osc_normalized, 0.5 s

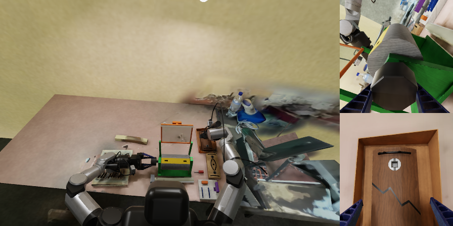R 640 -334 75, 57 1 -82, 2 -100 0, 91. L 405 72 105, 0 -100 1, -45 -1 -89, 54. Camera -91 -22 1077, 70 -1 -71, 2 -100 3

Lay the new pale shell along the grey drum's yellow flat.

[-0.175, -0.003, 0.068, 0.009, 0.094, -0.013, -0.75, 0.000, 0.000, 0.000, 0.000, 0.000, 0.000, 0.42]
